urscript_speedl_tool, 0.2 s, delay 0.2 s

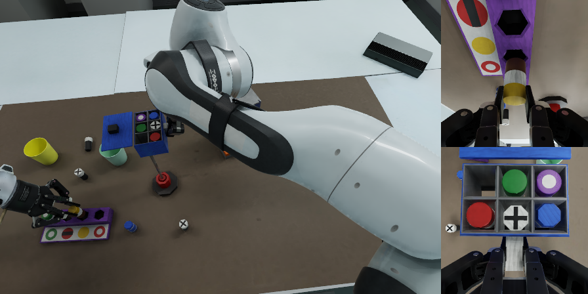R -137 543 377, -33 94 -7, -19 1 98, 19. L -437 715 211, 53 85 0, -1 0 100, 26. Camera 810, 0 86 51, 100 0 0

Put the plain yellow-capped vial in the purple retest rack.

speedl(in_tool([0.000, -0.004, -0.005, 0.00, 0.00, 0.00]), a=5) # right
rq_move(255) # right
speedl(in_tool([0.014, -0.009, 0.019, 0.00, 0.00, 0.00]), a=5) # left
rq_move(255) # left
